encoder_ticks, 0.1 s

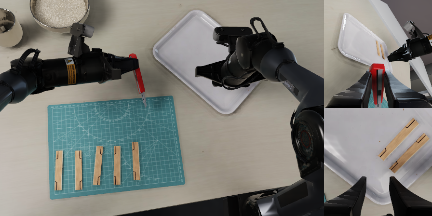R joints 9 100 -50 -2 39 14, 311 -290 60, 15 -5 -99, -20 -98 2, 33. L joints -31 120 -68 72 -58 -94, 360 -68 108, 14 -95 -28, -57 -31 76, 17. Camera -2 -1 850, 31 -15 -94, -16 -98 10
2151,3188,1474,2028,2495,2209,33,1695,3408,1273,2870,1386,980,17

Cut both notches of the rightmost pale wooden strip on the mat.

2229,3157,1515,2092,2543,1827,34,1695,3408,1273,2870,1386,980,0
